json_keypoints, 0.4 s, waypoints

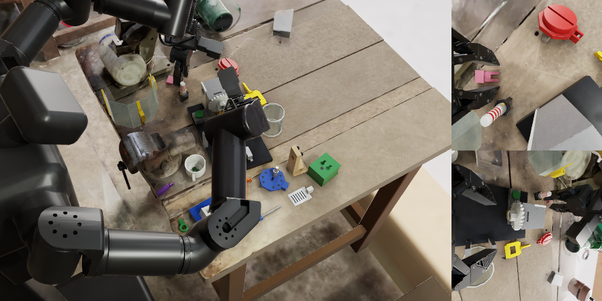R 557 92 96, 24 58 -78, 97 -16 18, 91. L 503 354 16, -7 7 -100, -71 -70 0, 46. Camera 103 -640 1211, 27 47 -84, 87 -49 0
{"right": {"points": [528.1, 22.0, 189.1, 502.9, 100.7, 85.9, 610.5, 83.1, 105.8]}, "left": {"points": [511.0, 346.0, 135.0, 479.7, 330.9, 15.6, 526.3, 377.0, 15.5]}}

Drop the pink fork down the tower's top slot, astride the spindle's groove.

{"right": {"points": [528.3, 21.7, 189.1, 503.2, 100.6, 86.1, 610.8, 82.8, 105.9]}, "left": {"points": [510.4, 345.3, 131.7, 494.6, 345.8, 12.3, 508.9, 360.0, 12.2]}}
